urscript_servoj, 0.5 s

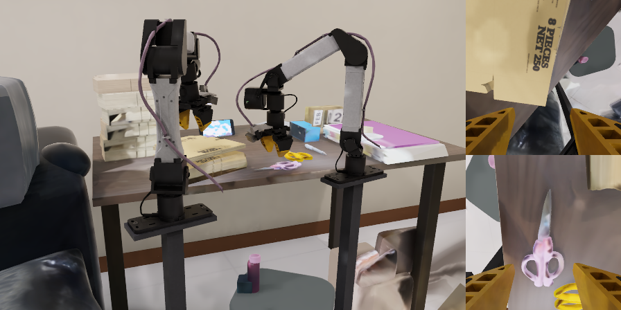R joints 41 90 59 -59 1 -45, 196 -140 64, -1 -1 -100, 100 -6 -1, 63. L joints -34 88 81 -75 5 31, 235 133 173, 6 -14 -99, -91 -42 0, 58. Camera -859 632 433, 83 -48 -28, -50 -86 -1
servoj([0.7167, 1.5794, 1.0213, -1.0290, 0.0112, -0.7917]) # right
rq_move(84) # right
servoj([-0.5964, 1.5373, 1.4135, -1.3145, 0.0947, 0.5381]) # left
rq_move(98) # left

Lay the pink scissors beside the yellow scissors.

servoj([0.7325, 1.6504, 0.9688, -0.9055, 0.0122, -0.7776]) # right
rq_move(115) # right
rq_move(96) # left
